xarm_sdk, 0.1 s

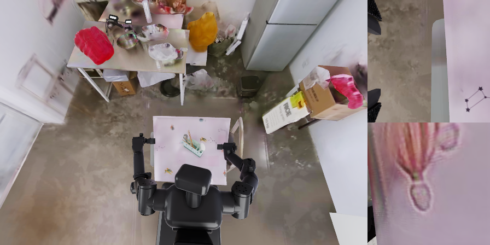R 448 -434 395, 16 -41 -90, 98 -7 20, 51. L 453 465 528, 24 20 -95, -96 -6 -26, 82. Camera 30 36 1889, 43 3 -90, 4 -100 -1
right.set_servo_cartesian([447.9, -434.3, 395.4, 167.2, 23.1, 80.8])
right.set_gripper_position(527)
left.set_servo_cartesian([452.7, 465.2, 527.7, -164.8, 10.0, -83.8])
left.set_gripper_position(850)

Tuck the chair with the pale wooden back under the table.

right.set_servo_cartesian([450.3, -407.4, 389.7, 167.9, 21.2, 83.0])
right.set_gripper_position(522)
left.set_servo_cartesian([453.0, 465.2, 528.0, -164.8, 10.1, -83.8])
